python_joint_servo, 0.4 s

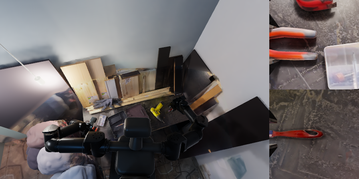R joints -48 -55 69 -70 -155 19 -66, 454 -394 44, 0 0 -100, -83 -55 0, 38. L joints -55 93 -105 -119 91 43 21, 159 423 18, -1 1 -100, -28 -96 0, 50. Camera -95 18 1393, 50 0 -87, 3 -100 2
right.servo_j([-0.834, -0.967, 1.211, -1.214, -2.699, 0.335, -1.147])
right.gripper.move(0.038)
left.servo_j([-0.959, 1.615, -1.825, -2.070, 1.595, 0.746, 0.371])
left.gripper.move(0.050)

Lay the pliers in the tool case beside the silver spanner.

left.servo_j([-1.029, 1.714, -1.734, -2.208, 1.683, 0.899, 0.427])
left.gripper.move(0.036)
